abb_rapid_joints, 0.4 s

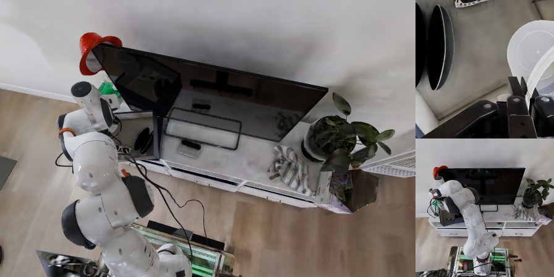R joints 30 28 12 -98 -1 133 48, 520 458 312, 1 14 -99, 12 98 14, 5. Camera 253 -111 1329, 30 8 -95, 27 -96 0
MoveAbsJ [29.5,27.7,11.8,-98.0,-1.1,132.5,48.0], vmax, fine, tool0;
g_MoveTo 5.0;

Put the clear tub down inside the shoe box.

MoveAbsJ [32.2,31.8,10.2,-92.1,-3.9,129.3,52.7], vmax, fine, tool0;
g_MoveTo 0.0;
